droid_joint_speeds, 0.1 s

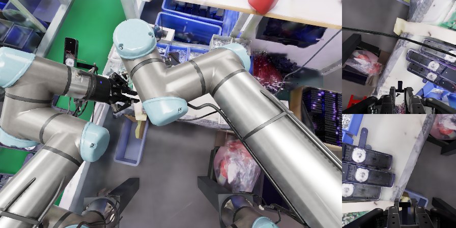R joints 115 -75 90 -105 -90 -75, 480 63 214, 0 -1 -100, -98 -18 0, 24. L joints 70 -93 119 -136 -122 54, 470 124 249, 10 -60 -79, 99 17 -1, 24. Camera 283 8 746, 24 -3 -97, -2 -100 2

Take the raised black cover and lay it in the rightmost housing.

[0.02, 0.02, -0.03, 0.01, 0.00, -0.02, 1.00, -0.11, 0.13, 0.08, -0.27, 0.04, -0.12, 0.73]
